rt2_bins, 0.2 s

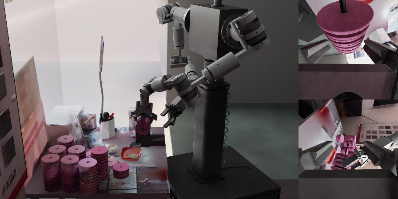R 228 -32 214, 81 50 -31, 26 16 95, 72. L 321 -114 197, -20 -64 -74, 90 -42 11, 74. Camera 949 1670 1020, -33 -88 -34, -94 35 0

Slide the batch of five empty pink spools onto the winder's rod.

0 128 128 128 128 128 128 1 129 134 140 128 128 128 1
